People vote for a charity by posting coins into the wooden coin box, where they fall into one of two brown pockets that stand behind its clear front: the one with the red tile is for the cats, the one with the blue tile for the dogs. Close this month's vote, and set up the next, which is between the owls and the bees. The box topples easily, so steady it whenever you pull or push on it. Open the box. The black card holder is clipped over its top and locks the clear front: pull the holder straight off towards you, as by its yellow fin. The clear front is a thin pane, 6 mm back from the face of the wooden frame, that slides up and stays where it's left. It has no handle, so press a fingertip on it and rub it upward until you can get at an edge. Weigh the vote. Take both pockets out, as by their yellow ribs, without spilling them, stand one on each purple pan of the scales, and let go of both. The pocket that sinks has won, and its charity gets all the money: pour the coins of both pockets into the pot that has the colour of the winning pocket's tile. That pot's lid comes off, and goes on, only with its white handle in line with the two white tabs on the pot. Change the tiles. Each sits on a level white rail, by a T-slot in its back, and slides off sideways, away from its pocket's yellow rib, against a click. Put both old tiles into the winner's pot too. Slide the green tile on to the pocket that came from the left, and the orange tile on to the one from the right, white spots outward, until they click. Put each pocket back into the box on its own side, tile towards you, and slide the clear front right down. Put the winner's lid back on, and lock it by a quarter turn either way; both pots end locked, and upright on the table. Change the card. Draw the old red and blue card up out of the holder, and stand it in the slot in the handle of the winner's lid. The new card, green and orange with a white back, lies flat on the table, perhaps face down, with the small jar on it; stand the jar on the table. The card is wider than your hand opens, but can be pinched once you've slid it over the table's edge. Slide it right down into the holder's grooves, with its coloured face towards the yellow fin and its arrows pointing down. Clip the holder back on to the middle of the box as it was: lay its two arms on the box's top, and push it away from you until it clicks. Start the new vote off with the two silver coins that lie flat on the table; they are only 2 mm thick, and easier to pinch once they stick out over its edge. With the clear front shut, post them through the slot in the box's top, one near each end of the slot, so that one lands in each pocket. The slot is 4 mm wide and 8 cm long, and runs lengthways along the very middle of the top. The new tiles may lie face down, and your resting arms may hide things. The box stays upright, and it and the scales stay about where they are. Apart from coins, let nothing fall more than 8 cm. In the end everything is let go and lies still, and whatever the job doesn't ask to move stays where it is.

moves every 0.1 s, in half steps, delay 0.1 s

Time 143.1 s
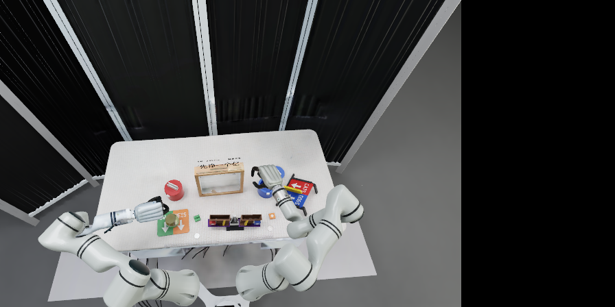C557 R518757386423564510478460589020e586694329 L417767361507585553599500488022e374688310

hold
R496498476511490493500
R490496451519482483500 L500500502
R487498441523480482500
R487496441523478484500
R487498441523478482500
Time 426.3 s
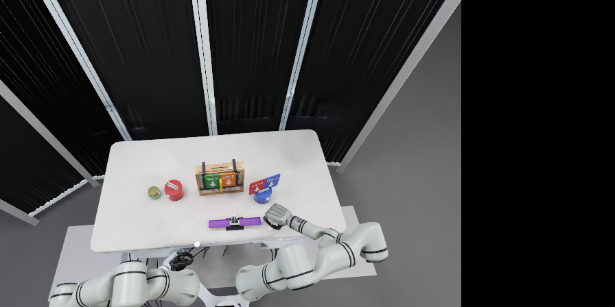C557 R540802349469588464424500565000e602704302 L452802312590496543475576559012e371721265

R502502498 L496504498481472480500
L496504498481472480500
L496506498481474482500
L496506500481474482500
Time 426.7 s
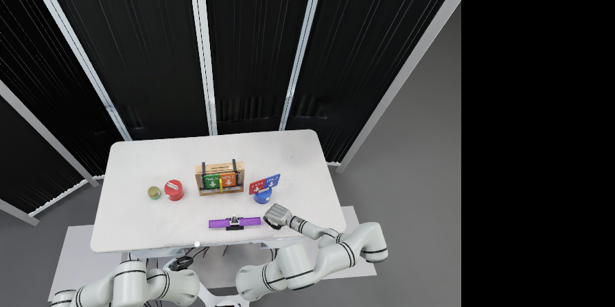C557 R540802349470588464424500565000e602704302 L452803311579491561477587543012e372721260

L496506500481472482500
L496504498481472482500
L494504498481472480500
L496502502489484489500
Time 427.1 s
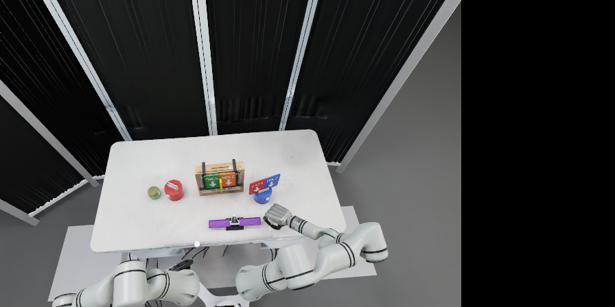C557 R540802349470588464424500565000e602704302 L452804310564491577483595525012e373721258

L496502502
L498500504
hold
hold
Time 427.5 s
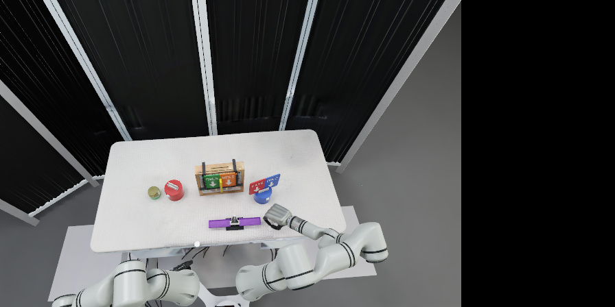C557 R540802349470588464424500565000e602704302 L451805310562492578483596523012e373722258

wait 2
L498500506493488491500
R500502500 L497504510485478485500
L498508526481474480500
L497508538483476483500
L498506530491484489500
